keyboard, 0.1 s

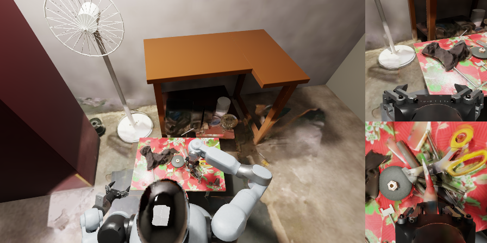R 51 1204 560, -10 99 6, 93 12 -35, 31. L -374 1147 423, 21 57 79, 96 2 -26, 102. Camera 1281, 0 78 63, 100 0 0

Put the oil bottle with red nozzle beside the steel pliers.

R> a2 s14 q4 x31
